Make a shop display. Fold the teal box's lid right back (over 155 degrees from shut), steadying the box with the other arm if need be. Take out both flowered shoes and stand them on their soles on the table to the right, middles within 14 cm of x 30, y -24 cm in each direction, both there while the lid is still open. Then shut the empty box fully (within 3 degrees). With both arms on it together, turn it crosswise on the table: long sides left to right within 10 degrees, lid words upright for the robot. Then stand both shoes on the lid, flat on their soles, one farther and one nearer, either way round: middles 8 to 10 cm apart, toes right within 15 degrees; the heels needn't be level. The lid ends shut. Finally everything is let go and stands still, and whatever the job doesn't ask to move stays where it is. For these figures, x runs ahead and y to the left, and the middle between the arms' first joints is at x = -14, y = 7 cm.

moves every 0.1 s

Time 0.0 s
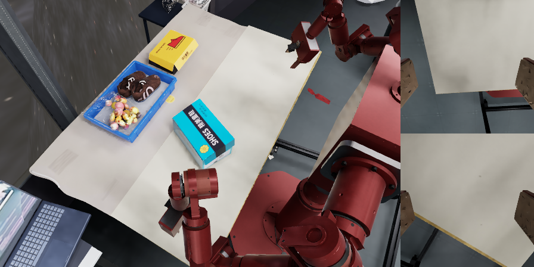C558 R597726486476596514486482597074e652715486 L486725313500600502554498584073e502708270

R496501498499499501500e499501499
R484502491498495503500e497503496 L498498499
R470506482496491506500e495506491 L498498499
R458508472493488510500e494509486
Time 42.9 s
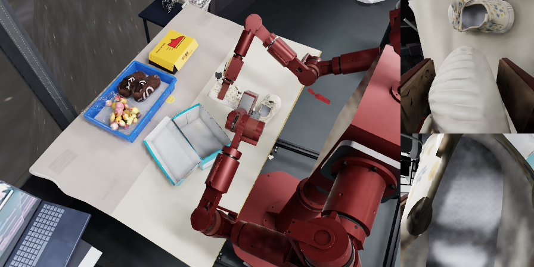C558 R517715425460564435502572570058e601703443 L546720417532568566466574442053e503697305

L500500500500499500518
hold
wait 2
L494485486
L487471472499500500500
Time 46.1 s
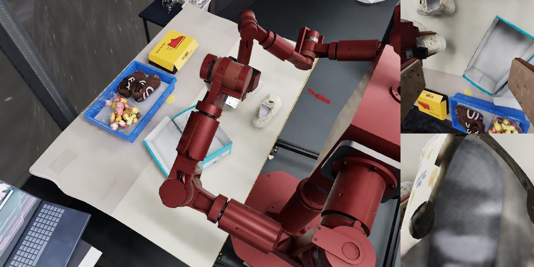C558 R537732443497600492421503561058e599698458 L517682392517592536455540420062e486654309

R511504519511488496490e499496509
R506503511506493497490e500498505
R502501504502497499490e500499502
hold
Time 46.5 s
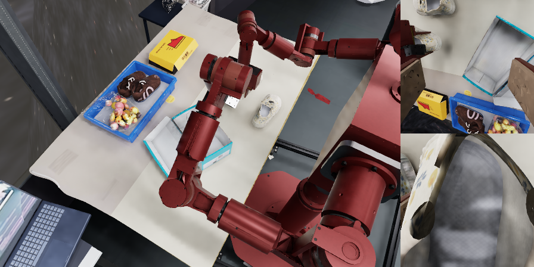C558 R539733447500600499416500554058e599698460 L517682392517592536455540420062e486654309

hold
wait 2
R503526500e510514498
R513574497e531540493
R519583494e537543492
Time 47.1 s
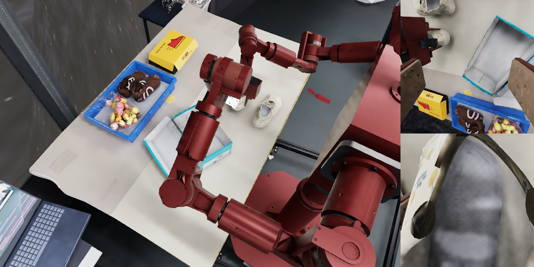C558 R542752446500600500415500553058e605705459 L517682392517592536455540420062e486654309

R512541496e519520496
R503507499
hold
hold
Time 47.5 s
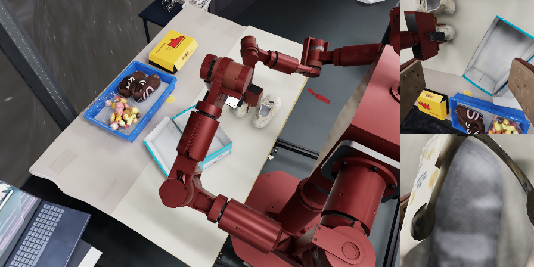C558 R544758446500600500415501553058e610710458 L517682392517592536455540420062e486654309

hold
R500500500501500500517
R500500500501500500517
R499476500500500500508
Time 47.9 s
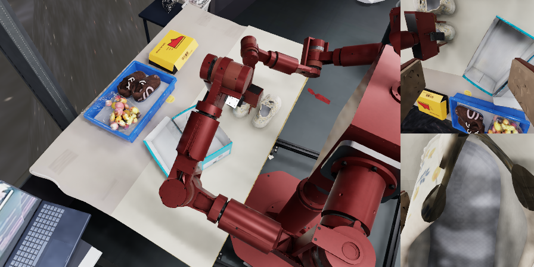C558 R544756446501600500415500553076e609709458 L517682392517592536455540420062e486654309

R499453500
R500446500499501501500
R501446499497501502500
R504452498492501506500e495493501
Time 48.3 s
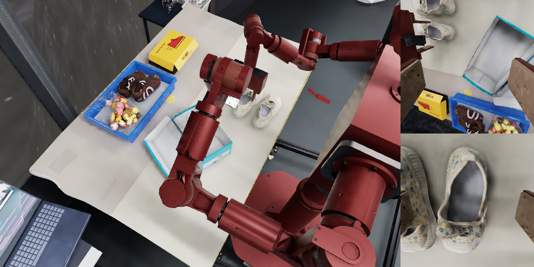C558 R545737446500600498416501554075e603703460 L517682392517592536455540420062e486654309

R507459498487502510500e505502502
R509463497485502510500
R509464497485502510500
R509465498485502510500
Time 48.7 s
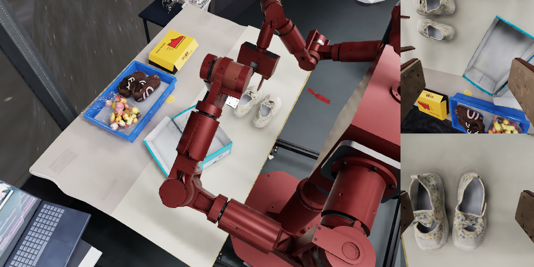C558 R547718444484596477417500556075e605703462 L517682392517592536455540420062e486654309

R509465498486502510500
R508464497486502510500
R508464497485502511500
R505480498492502506500
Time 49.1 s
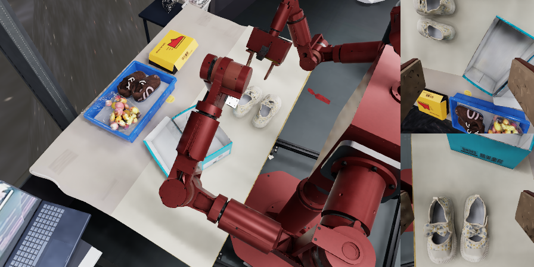C558 R551702443467584456419500559075e606703462 L517682392517592536455540420062e486654309

R501496499
hold
Re502500504
Re502500504
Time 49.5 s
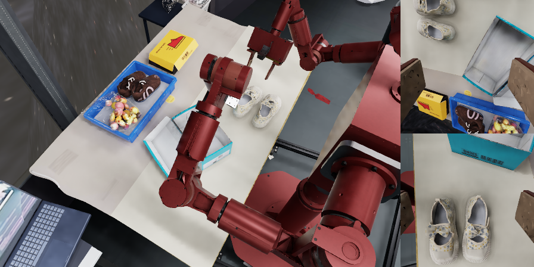C558 R552702443467583456420500560075e607704462 L517682392517592536455540420062e486654309

hold
hold
hold
hold
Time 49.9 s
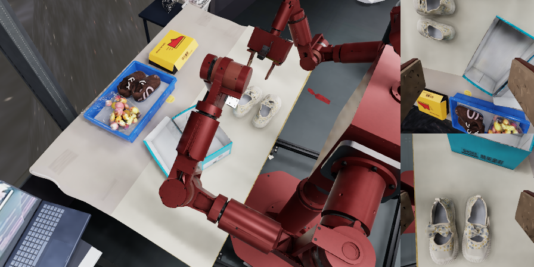C558 R552702443467583456420500560075e607704463 L517682392517592536455540420062e486654309

L500500499500500500464
L500500500500500500464
L500501500500500500489
hold
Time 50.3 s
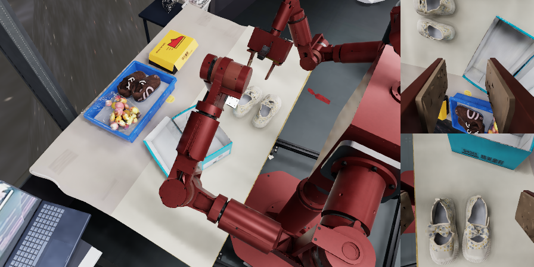C558 R552702443467583456420500560075e607704463 L517682392517592536455540420027e486654309

hold
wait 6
L500500501501498499500e500502499
L500501505502495496500e500506498
L499502510503491492500e500512497
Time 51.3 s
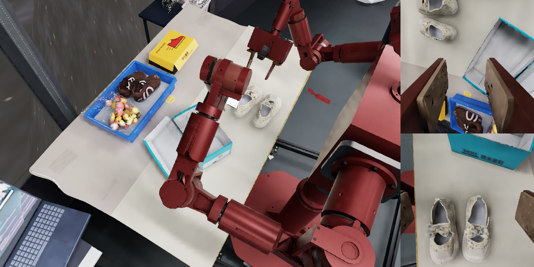C558 R552702443467583456420500560075e607704463 L518683393519590538461543418026e487656308

L498503515505487487500e500519495
L496504519506483484500e501525493
L492505521506479480500e502530492
L488506522506476477500e504534490
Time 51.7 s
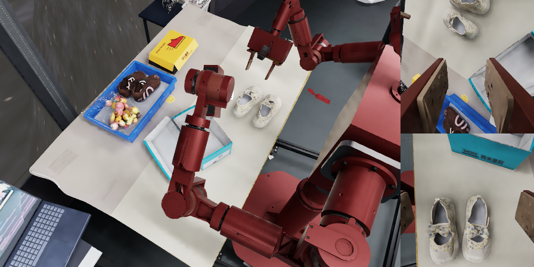C558 R552702443467583456420500560075e607704463 L515684402529580553498555417026e487667305

L483508523506473474500e505537488
L477510522506472471500e507539485
L470514519505470469500e510541483
L463518515504469468500e513542482
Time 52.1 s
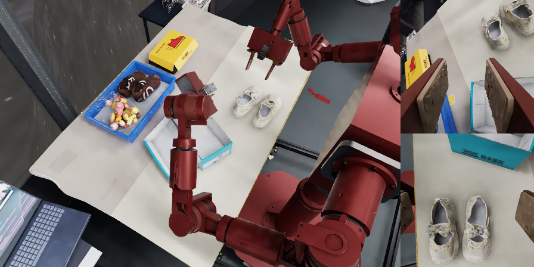C558 R552702443467583456420500560075e607704463 L504688411533560573558548434026e491684299

L457522510504468467500e515541480
L452527504504468467500e518540477
L449532497504469467500e520539476
L448538489504469467500e522536476
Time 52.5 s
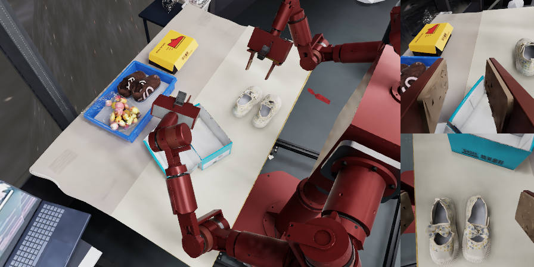C558 R552702443467583456420500560075e607704463 L483700412518541589597510476026e499700290

L447542482503470469500e523534475
L449546476503471470500e524530475
L453547471504473473500e524527475
L458547467504475476500e524524476
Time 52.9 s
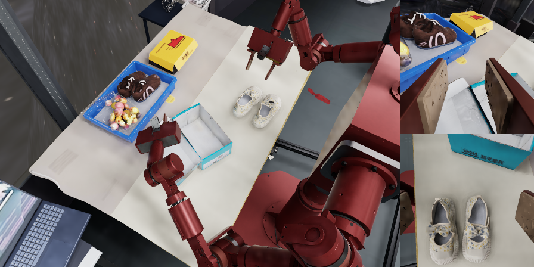C558 R552702443467583456420500560075e607704463 L461719402494533594593466517026e509713280

L464545465503477478500e523520478
L469541465503480482500e521516481
L475535468503483485500e518513483
L482529472502486488500e514509486
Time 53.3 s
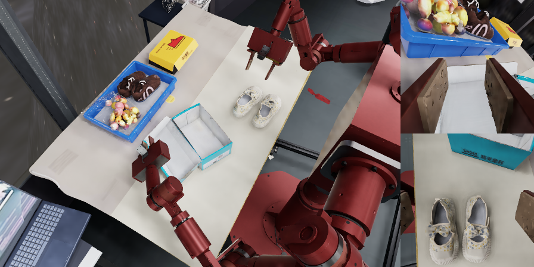C558 R552702443467583456420500560075e607704463 L449735388476533591572443539026e517719272

L487521479502490492500e511507489
L493512487501495496500e506504494
L498504495e502501498
hold
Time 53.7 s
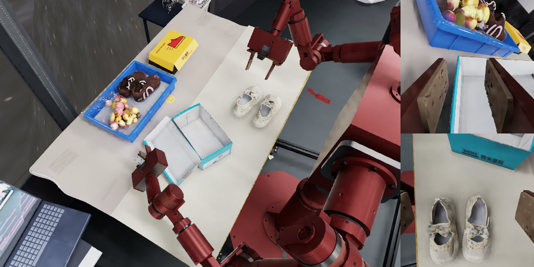C558 R552702443467583456420500560075e607704463 L446740383472534590566438543026e520721270

hold
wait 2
L505514503e506503503
L515542510e516509510
L519547511e518510511
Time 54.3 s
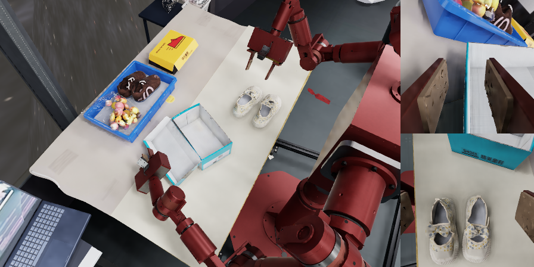C558 R552702443467583456420500560075e607704463 L449751385471534590566439544026e523723271

L510522506e509505505
L502504501
L496501502
L499500501
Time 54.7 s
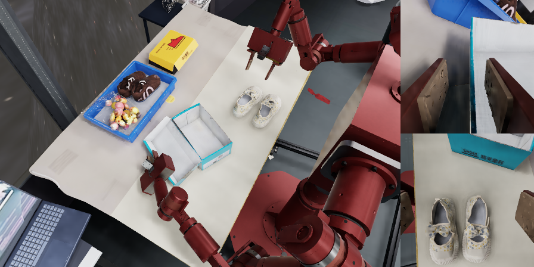C558 R552702443467583456420500560075e607704463 L451754386471534590566439544026e525724272

hold
hold
L500500500500500500474
L500500500500500500474
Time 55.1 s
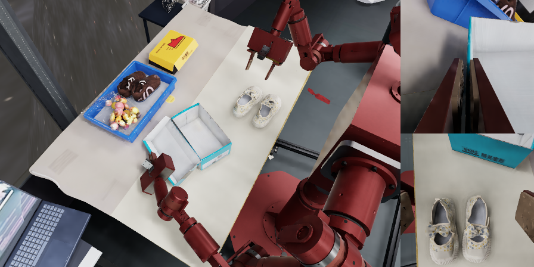C558 R552702443467583456420500560075e607704463 L451754386471533590565438544003e525724272

hold
hold
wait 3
L497489498496499506497
L494479496492499513497
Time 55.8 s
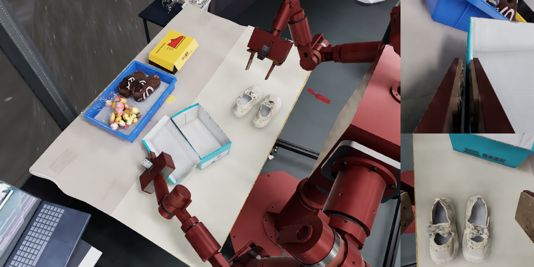C558 R552702443467583456420500560075e607704463 L450752386469535589566441546003e525724272

L495476497490500516497
L496475497489500516497
L498476498489500516497
L499476499489500515497
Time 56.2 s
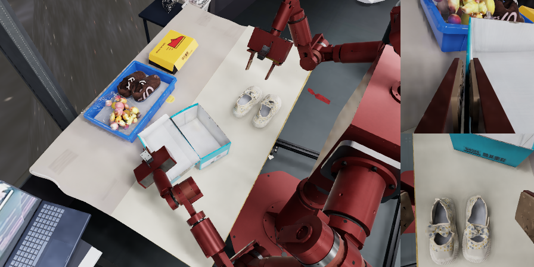C558 R552702443467583456420500560075e607704463 L448740384459540582579471554003e526724273

L500476500489500515497
L501475501490500516497
L503476503490501516497
L505477503490500515497
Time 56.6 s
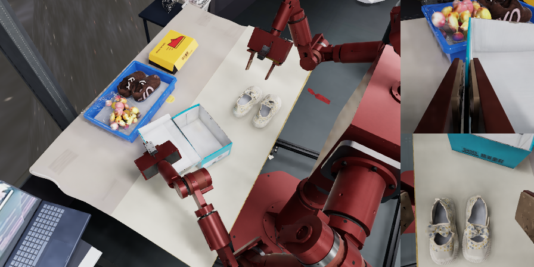C558 R552702443467583456420500560075e607704463 L449731384449543575582499557003e527725276

L506478504489500515497
L507477505489500515497
L508478506490500515497
L509479507490500516497
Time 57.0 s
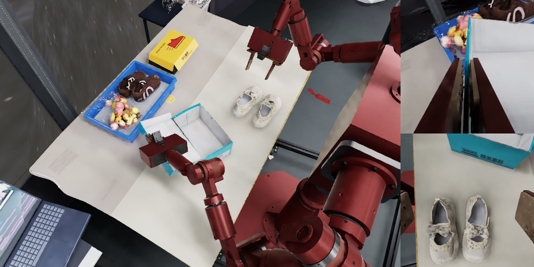C558 R552702443467583456420500560075e607704463 L452721387439542568579527554003e528724282

L511480507490500516497
L512481508490500515497
L513482509489500515497
L514483510489500515497
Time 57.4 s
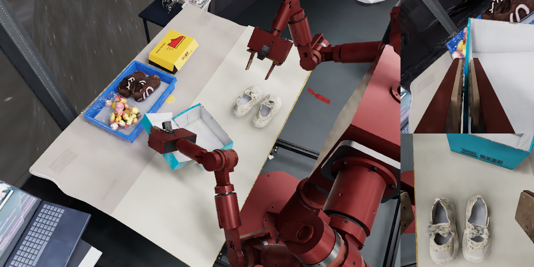C558 R552702443467583456420500560075e607704463 L458713390430537562570553548003e528724287

L515484511490500515497
L516485511490500515497
L514489509492500513497
L511492507494500510497
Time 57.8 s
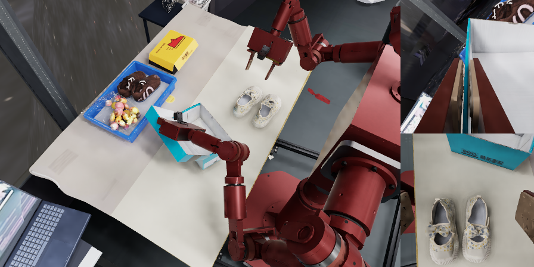C558 R552702443467583456420500560075e607704463 L464707395424529557557572539003e529723292

L510494507494500509497
L507495506495500507497
L508496505495500507497
L510496506494500508497
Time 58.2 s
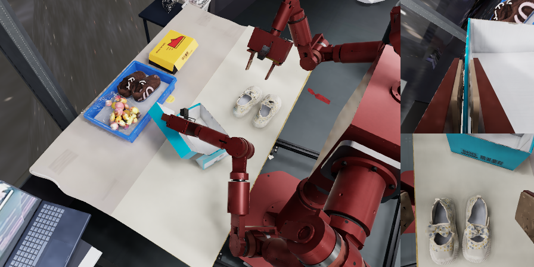C558 R552702443467583456420500560075e607704463 L468705397420525555548581533003e530722294

L510495508494501509497
L508496506495500507497
L509497506495500507497
L510497507494500508497e496496505
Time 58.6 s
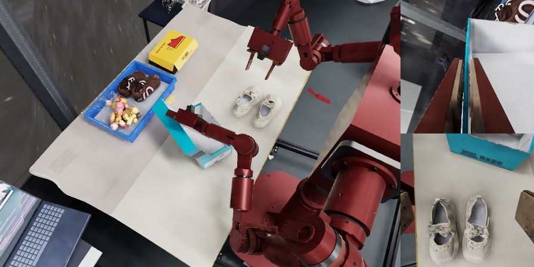C558 R552702443467583456420500560075e607704463 L472704400418520554538589525003e530721297

L511498507494500509497e495496505
L508497506496500507497
L508498506495500507497
L510499507494500508497
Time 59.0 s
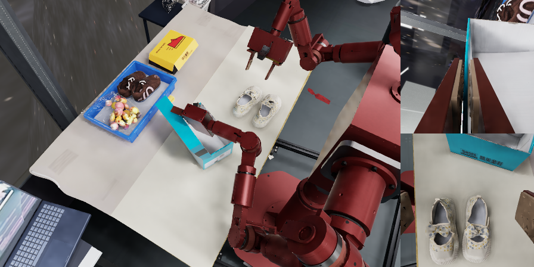C558 R552702443467583456420500560075e607704463 L475703403416515552529594519003e529720299

L511499508494500509497
L509500506495500507497
L509501506495500507497
L511501507494500508497e496495506
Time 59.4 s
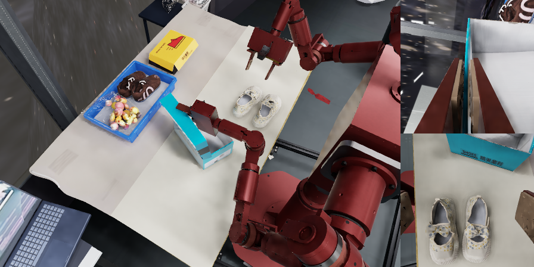C558 R552702443467583456420500560075e607704463 L480703406415508551516598510003e530719302

L511501507494500509497e495495506
L508501506495500507497
L508502506495500507497
L510503507494500508497
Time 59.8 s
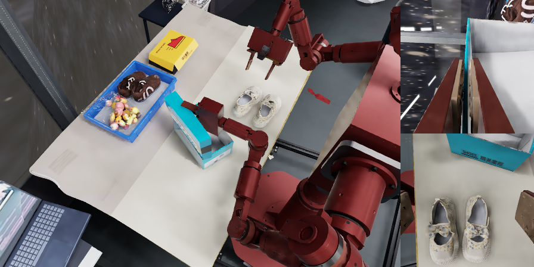C558 R552702443467583456420500560075e607704463 L484703409414502551504600502003e529718304

L511503507494500509497
L509502506495500507497
L509503506495500507497
L510505507495500508497e497495507
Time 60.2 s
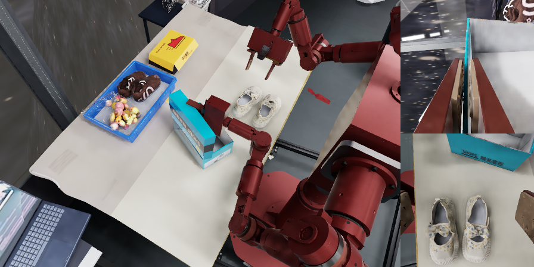C558 R552702443467583456420500560075e607704463 L488704412414496551492599494003e530717307

L509505506495500508497e496495507
L507504505495500507497
L507503505495500506497
L507504505496500506497
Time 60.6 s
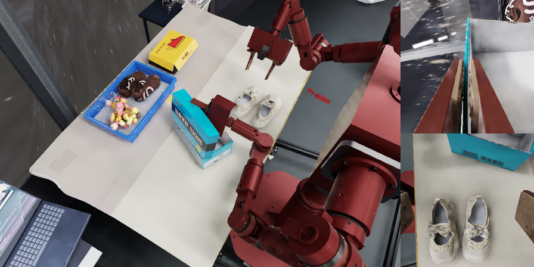C558 R552702443467583456420500560075e607704463 L492706414415490552481597487003e530716309

L506504504496500506497
L505504503497500505497
L505503503497500504497
L504503503497500504497
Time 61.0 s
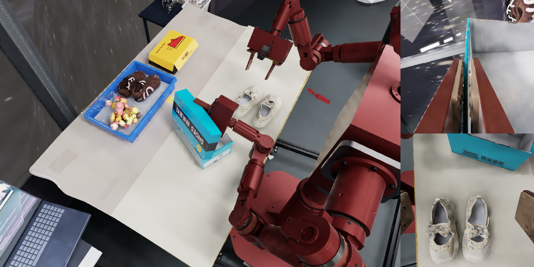C558 R552702443467583456420500560075e607704463 L494707416416487552474595483003e531715310

L503503503498500503497e497496505
L503502502498500502497e496496505
L502502502498500503497
L502502502498500503497
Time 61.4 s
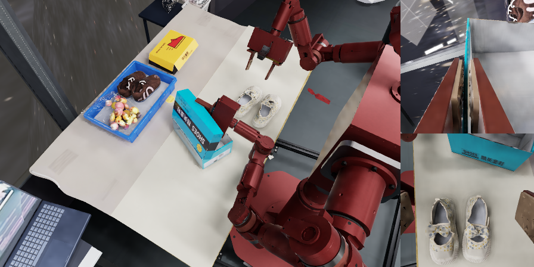C558 R552702443467583456420500560075e607704463 L495708417416485553470593480003e530714312

L503502502498500502497
L503503501499500502497
L502502501499500502497
L501502501499500502497
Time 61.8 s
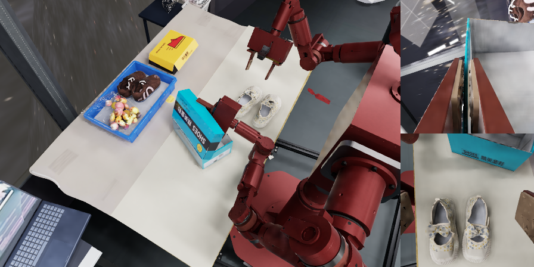C558 R552702443467583456420500560075e607704463 L496709417417483553467592478003e530714312

L501502501499500502497
L501502501
L501501501499500501497
L502501501498500501497e497496504
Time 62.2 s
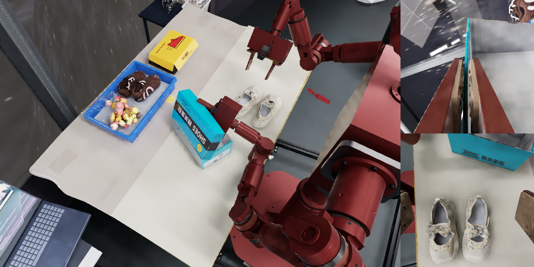C558 R552702443467583456420500560075e607704463 L497710418417482553465591477003e531714313

L502502501e497496504
L501502501499499502497
L501502501
L501501501499500501497
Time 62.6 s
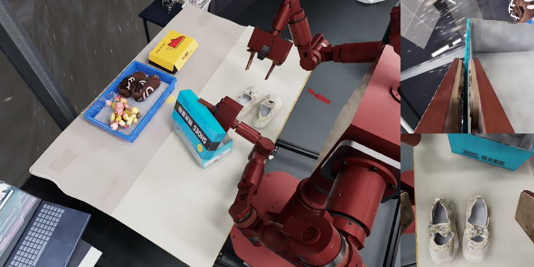C558 R552702443467583456420500560075e607704463 L497710418417481553463589475003e530713314

L501501501
L502502501499500502497
hold
hold
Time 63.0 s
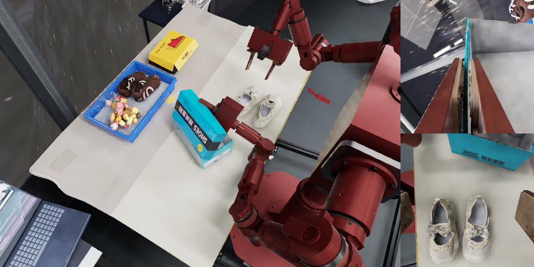C558 R552702443467583456420500560075e607704463 L498711419418480553461588474003e531713315

hold
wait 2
L500500500500500500523
L499500500500500500523
L500500500500500500506
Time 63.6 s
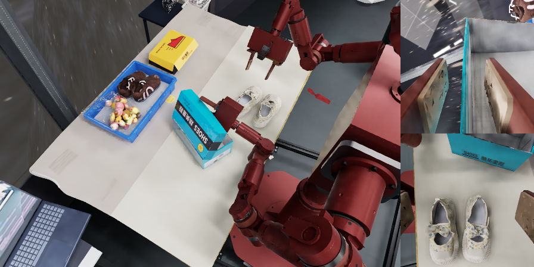C558 R552702443467583456420500560075e607704463 L498711419418480553462589474026e531713314

hold
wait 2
L505501503500502498500
L510503507501504496500
L511504507501504495500
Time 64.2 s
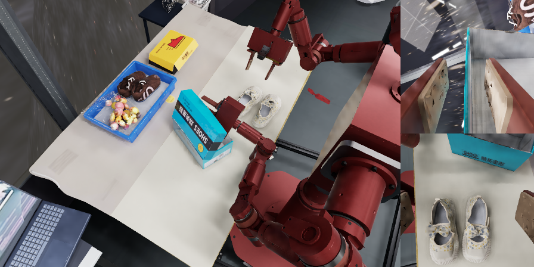C558 R552702443467583456420500560075e607704463 L500712420419483556464590476025e531713315

L511504507501503495500
L511504508501503495500
L511503507501504495500
L507498504505503491500
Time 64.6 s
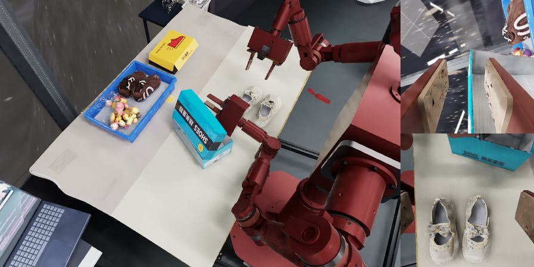C558 R552702443467583456420500560075e607704463 L505713423421488560471593480025e533714315

L502492501508502487500
L500490500509502487500e493497499
L500491500509502487500e493497499
L500491501509502486500
